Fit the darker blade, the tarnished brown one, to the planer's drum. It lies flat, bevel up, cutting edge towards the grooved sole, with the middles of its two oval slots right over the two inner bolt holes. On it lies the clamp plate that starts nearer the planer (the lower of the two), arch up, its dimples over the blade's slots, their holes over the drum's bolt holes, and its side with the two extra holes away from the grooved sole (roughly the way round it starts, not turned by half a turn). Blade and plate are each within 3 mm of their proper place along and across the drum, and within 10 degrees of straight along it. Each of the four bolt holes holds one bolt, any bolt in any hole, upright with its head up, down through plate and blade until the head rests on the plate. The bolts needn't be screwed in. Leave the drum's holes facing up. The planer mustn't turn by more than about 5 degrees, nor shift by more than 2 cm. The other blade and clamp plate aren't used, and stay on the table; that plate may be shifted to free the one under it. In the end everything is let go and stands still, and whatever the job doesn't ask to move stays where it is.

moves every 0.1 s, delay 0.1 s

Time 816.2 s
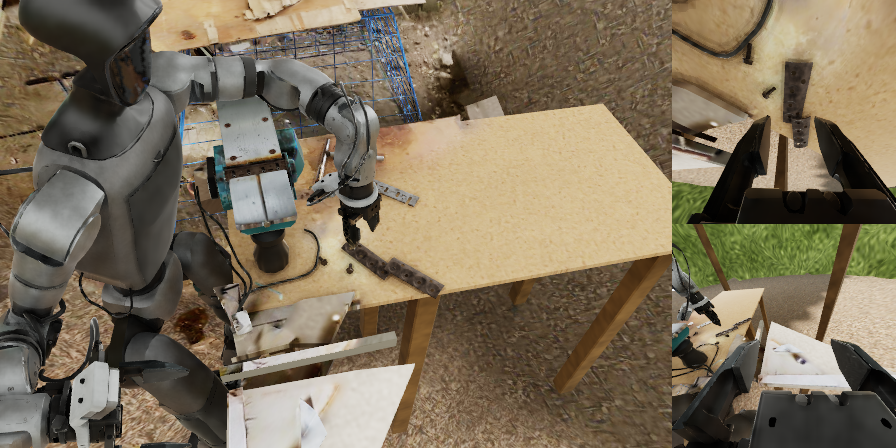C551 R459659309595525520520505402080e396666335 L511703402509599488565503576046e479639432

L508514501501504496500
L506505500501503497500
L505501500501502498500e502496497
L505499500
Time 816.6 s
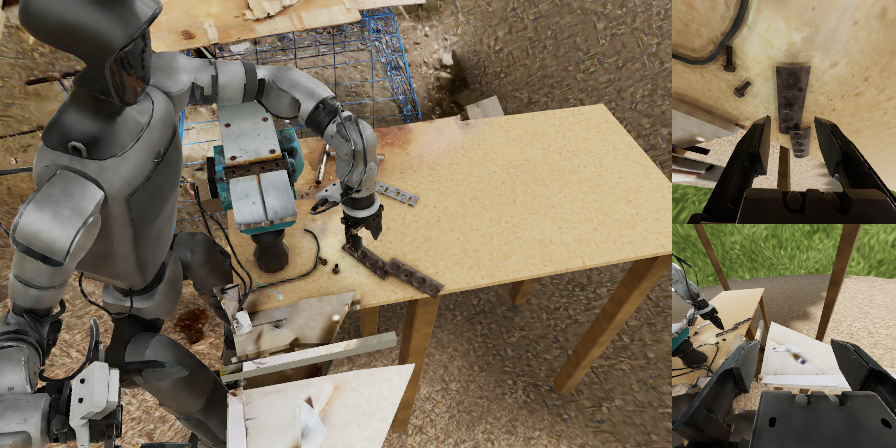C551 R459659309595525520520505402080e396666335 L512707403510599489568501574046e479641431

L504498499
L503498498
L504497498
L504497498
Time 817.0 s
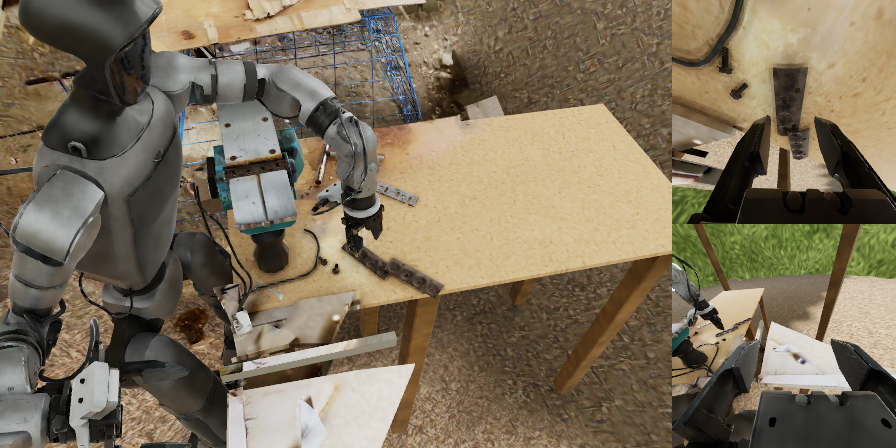C551 R459659309595525520520505402080e396666335 L513707403511599489568501574046e480640430

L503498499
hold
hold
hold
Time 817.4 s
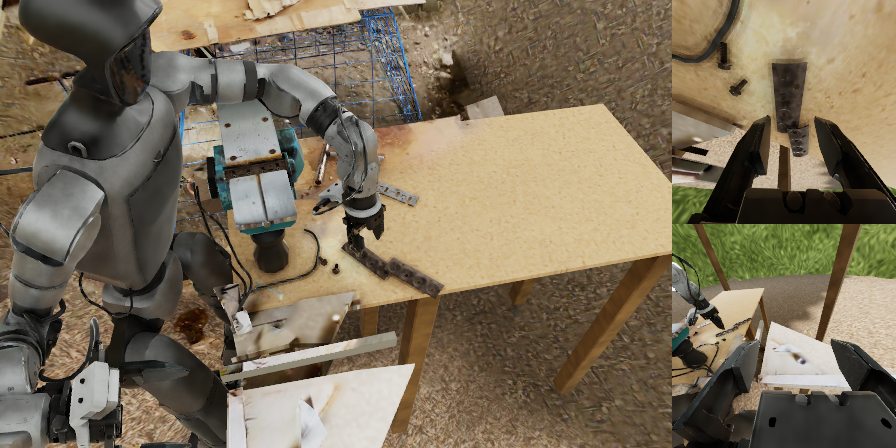C551 R459659309595525520520505402080e396666335 L513707402511599489568501573046e480640430

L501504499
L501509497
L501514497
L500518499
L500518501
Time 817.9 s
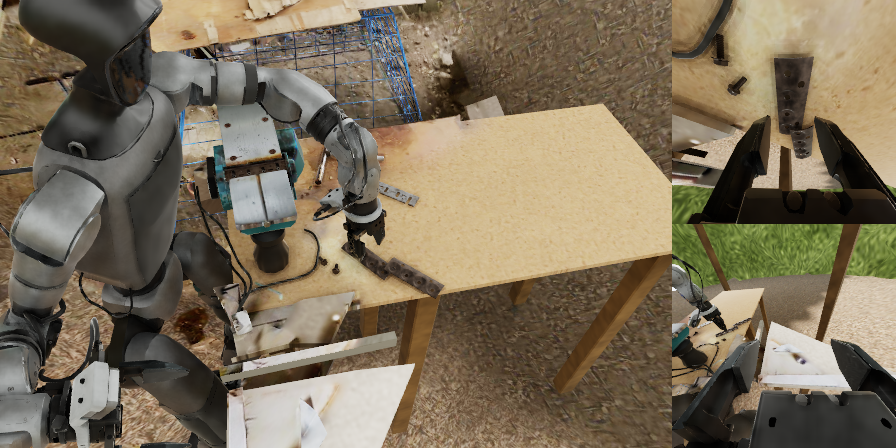C551 R459659309595525520520505402080e396666335 L513710400512599488568501573046e480641428

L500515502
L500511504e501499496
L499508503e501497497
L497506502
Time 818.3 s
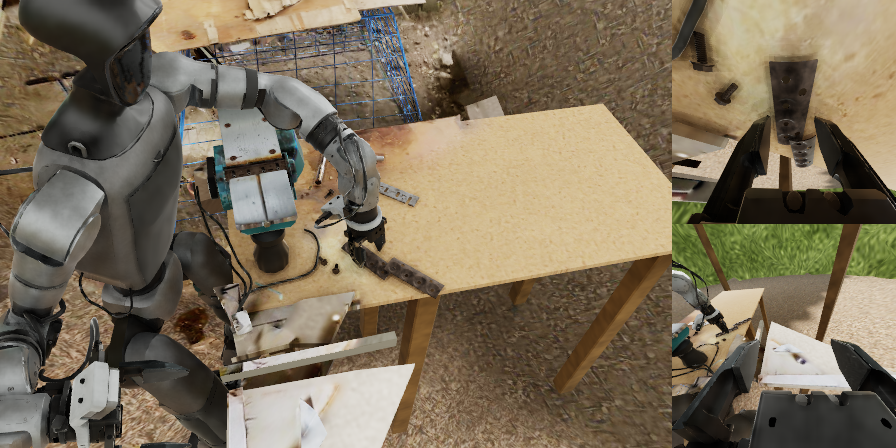C551 R459659309595525520520505402080e396666335 L514714401513599489569499573046e480643426

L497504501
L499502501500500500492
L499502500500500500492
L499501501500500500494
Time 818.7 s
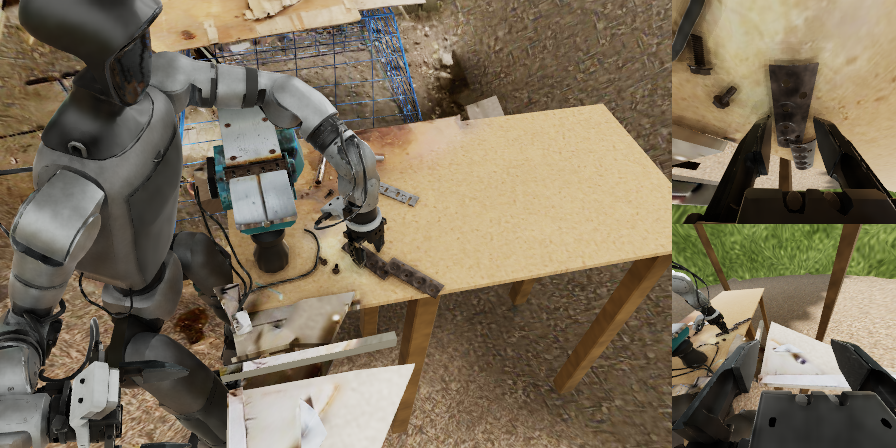C551 R459659309595525520520505402080e396666335 L514714401513598488569500573039e480642426

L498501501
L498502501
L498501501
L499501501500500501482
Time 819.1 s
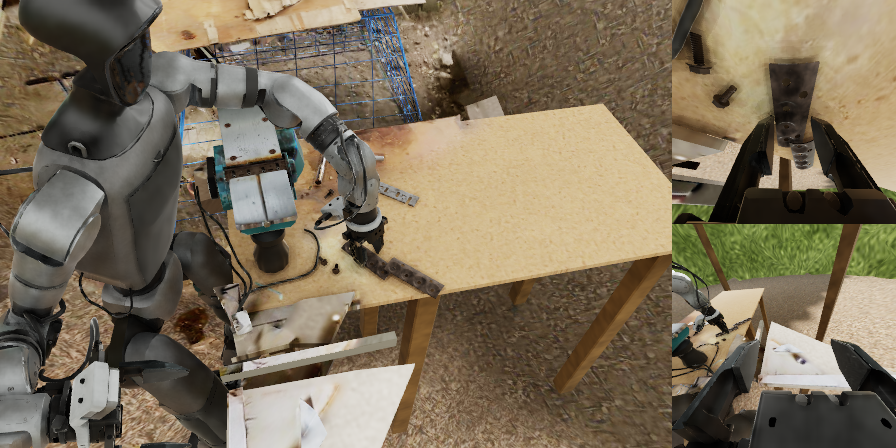C551 R459659309595525520520505402080e396666335 L514714401513598488569500573038e480642426

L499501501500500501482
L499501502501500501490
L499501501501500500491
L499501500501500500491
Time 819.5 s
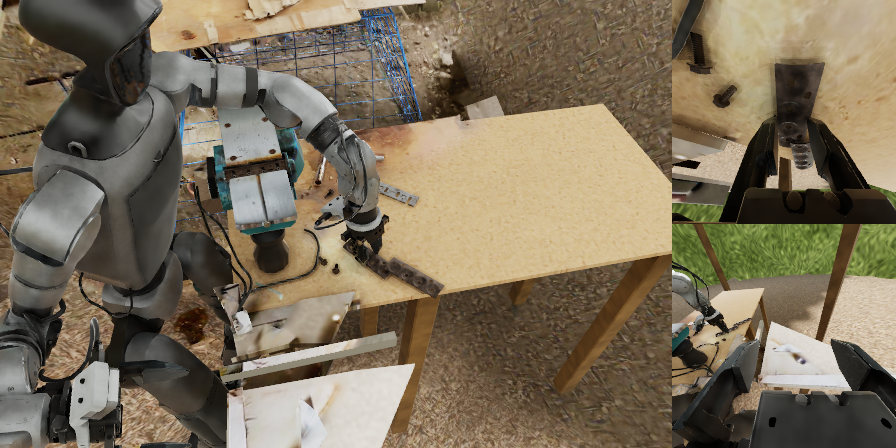C551 R459659309595525520520505402080e396666335 L514714401513598488568500573030e480642426

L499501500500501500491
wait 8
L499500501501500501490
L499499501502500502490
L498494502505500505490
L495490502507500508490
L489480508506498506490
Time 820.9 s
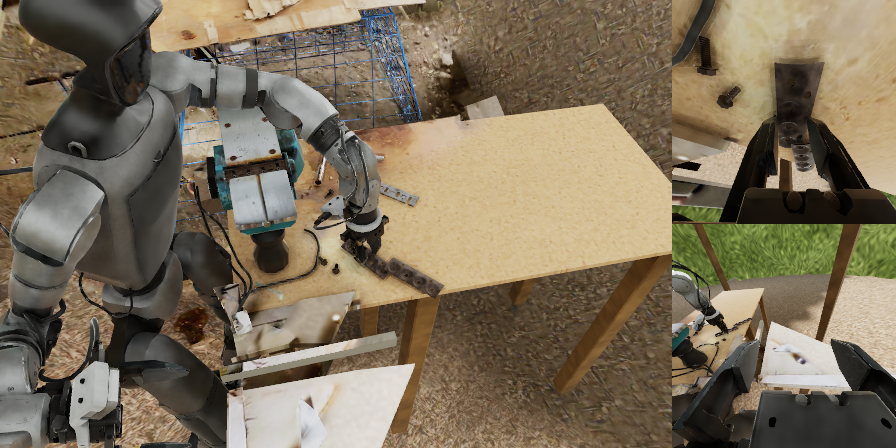C551 R459659309595525520520505402080e396666335 L512714400506599492569501572030e480641426

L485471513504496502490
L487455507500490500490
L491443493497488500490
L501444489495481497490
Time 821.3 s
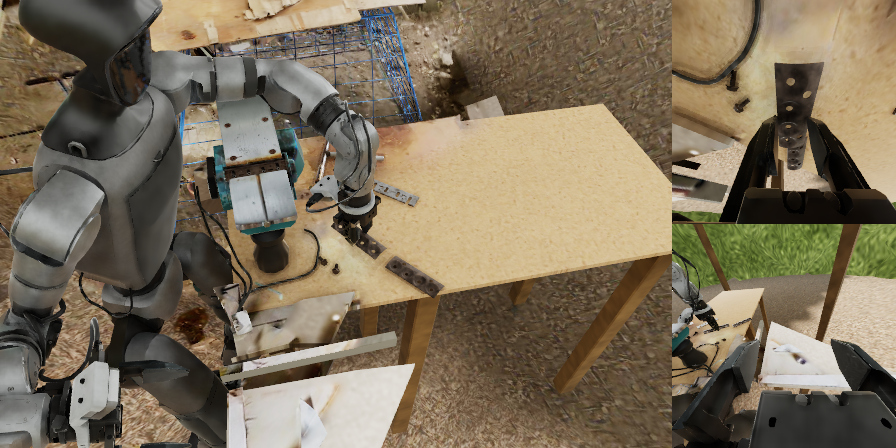C551 R459659309595525520520505402080e396666335 L509702406506600499560497580030e480636431

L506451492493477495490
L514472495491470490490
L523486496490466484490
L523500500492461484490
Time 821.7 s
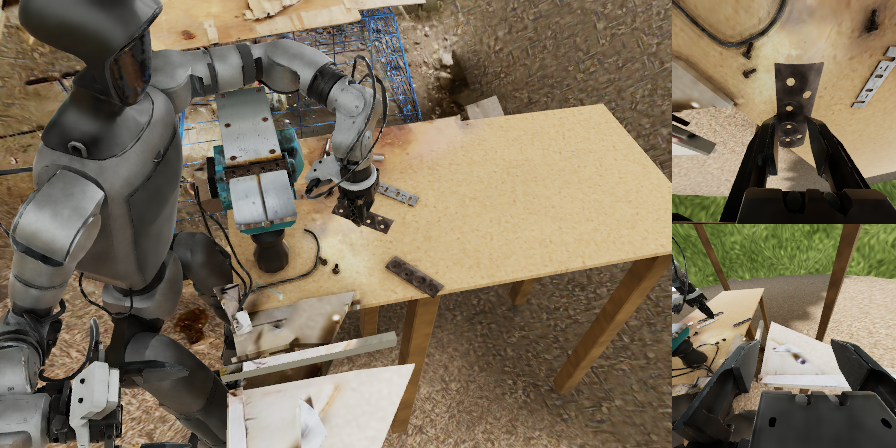C551 R459659309595525520520505402080e396666335 L512692407517599498531497595030e478633437

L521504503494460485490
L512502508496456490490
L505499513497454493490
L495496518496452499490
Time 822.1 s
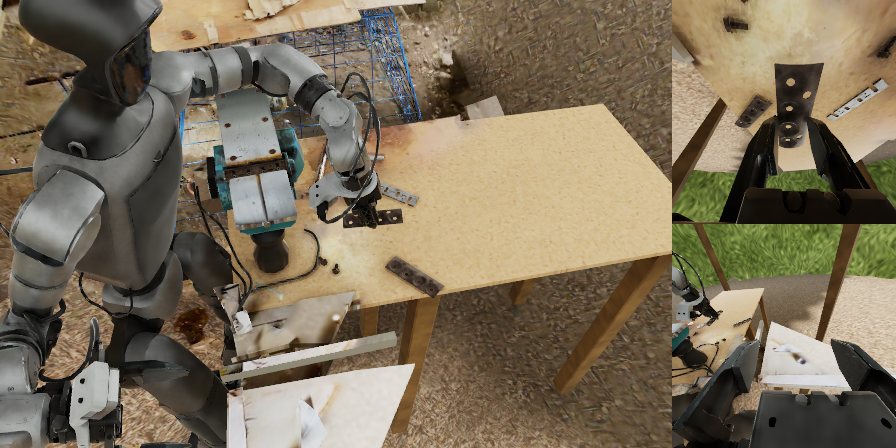C551 R459659309595525520520505402080e396666335 L515696410527596507490496599030e475638442

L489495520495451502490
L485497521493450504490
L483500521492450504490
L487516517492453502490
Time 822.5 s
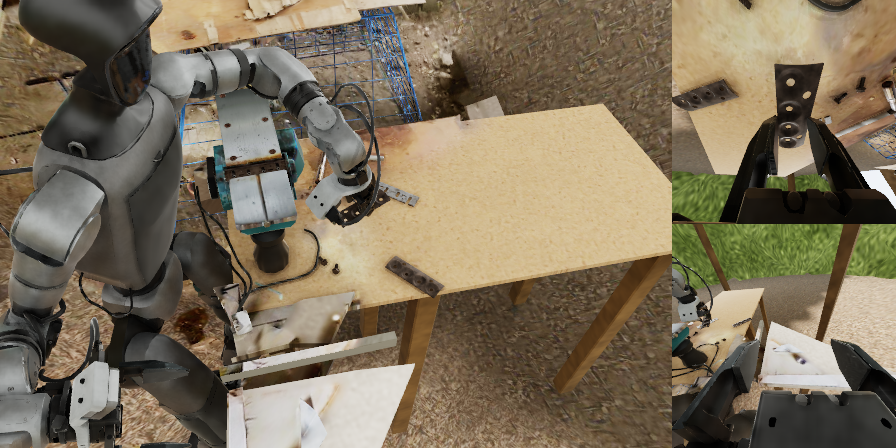C551 R459659309595525520520505402080e396666335 L509698420514597518432496573030e472643445

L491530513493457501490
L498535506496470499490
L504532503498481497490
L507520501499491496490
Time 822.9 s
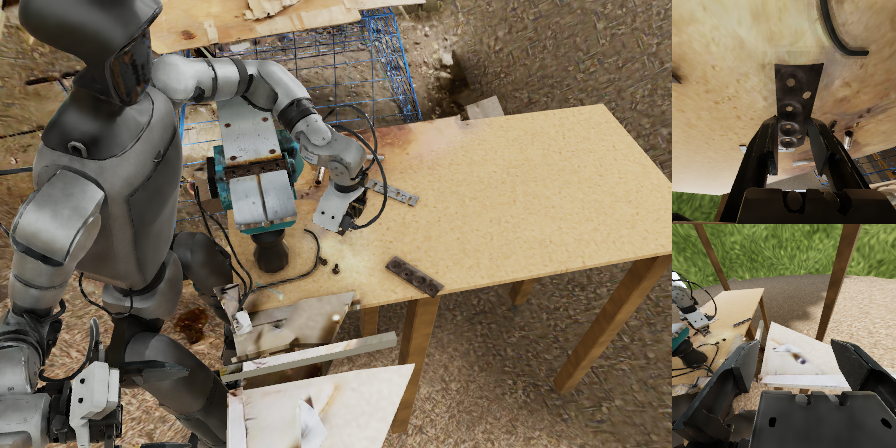C551 R459659309595525520520505402080e396666335 L505710423504598517410496542030e470649444

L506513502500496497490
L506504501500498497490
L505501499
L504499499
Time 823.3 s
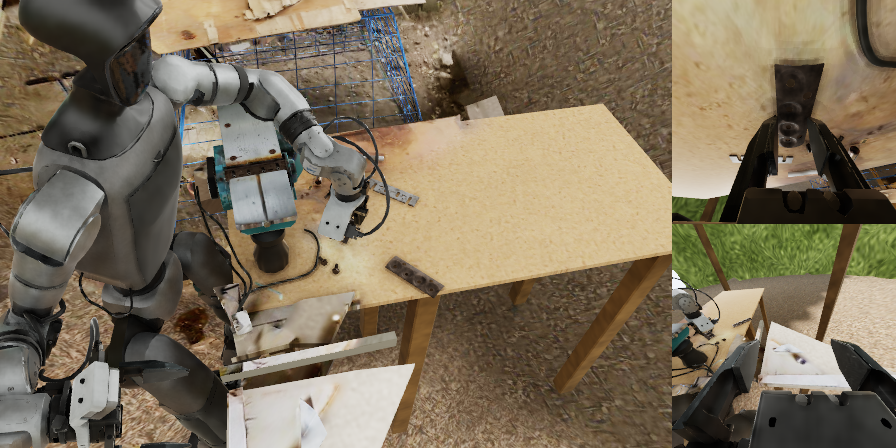C551 R459659309595525520520505402080e396666335 L505714423504598518408497539030e470651443

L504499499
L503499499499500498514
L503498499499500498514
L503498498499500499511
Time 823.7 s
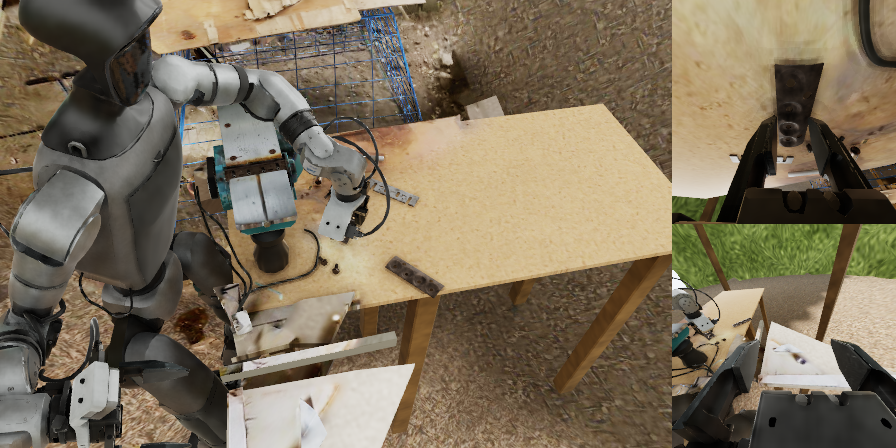C551 R459659309595525520520505402080e396666335 L505714423505598518408497539041e470651443

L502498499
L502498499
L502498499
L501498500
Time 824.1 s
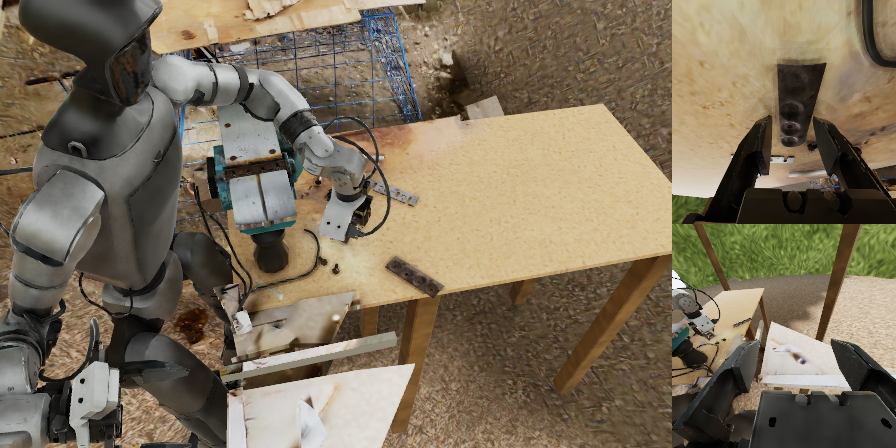C551 R459659309595525520520505402080e396666335 L506714423505598517408498539043e470651443

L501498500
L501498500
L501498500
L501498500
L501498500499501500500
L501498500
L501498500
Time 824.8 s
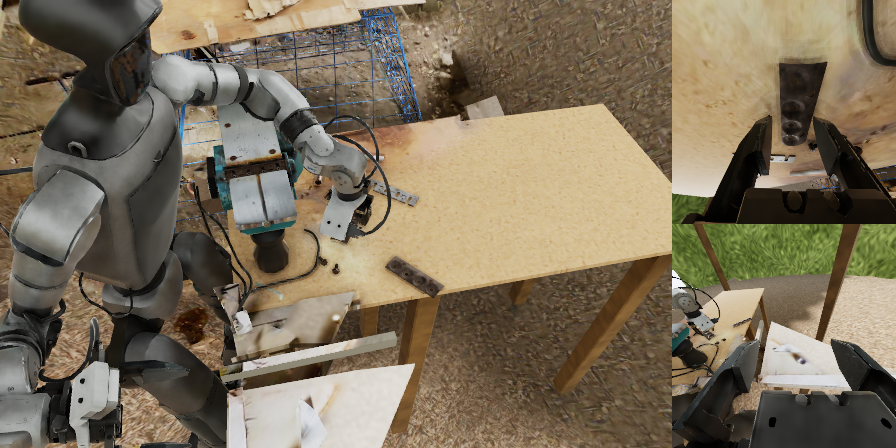C551 R459659309595525520520505402080e396666335 L506714423506598517408499539043e470651443

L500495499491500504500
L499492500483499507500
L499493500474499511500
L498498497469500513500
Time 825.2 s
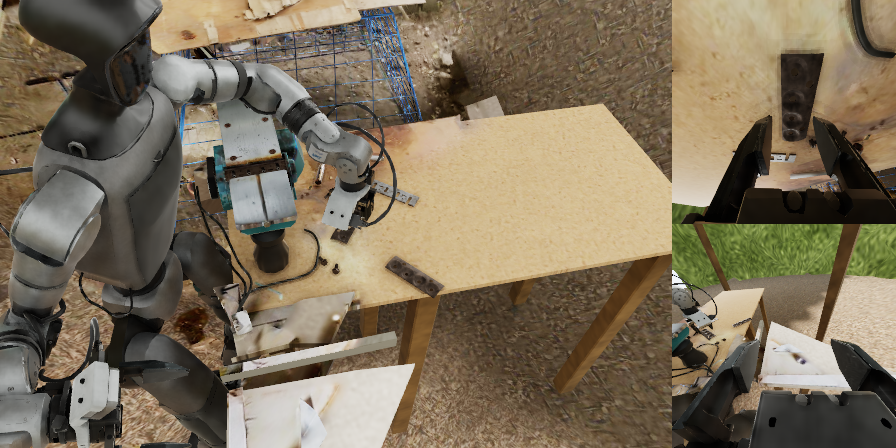C551 R459659309595525520520505402080e396666335 L506711424499600503408498539043e469649445

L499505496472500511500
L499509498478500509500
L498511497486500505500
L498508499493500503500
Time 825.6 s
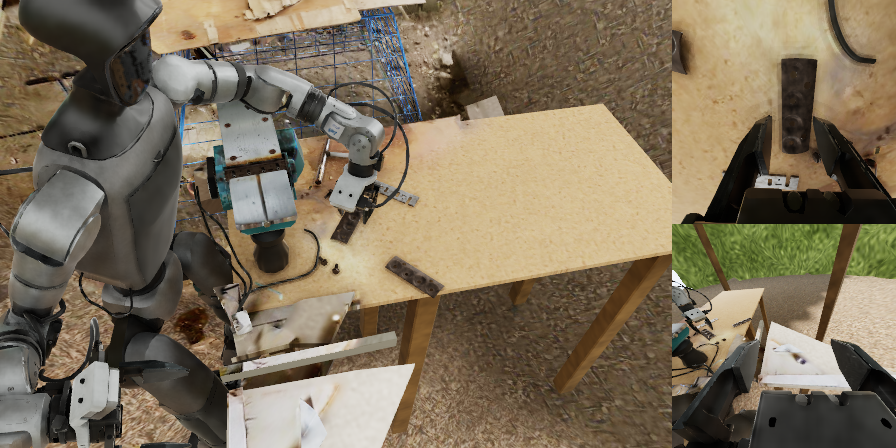C551 R459659309595525520520505402080e396666335 L506714424487596476408498540043e469650444

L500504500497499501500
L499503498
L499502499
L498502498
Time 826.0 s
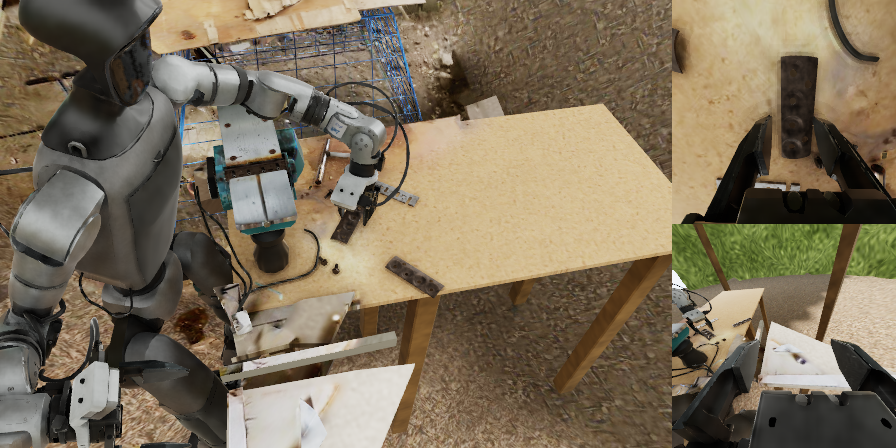C551 R459659309595525520520505402080e396666335 L506714424487596475408498540043e470651443

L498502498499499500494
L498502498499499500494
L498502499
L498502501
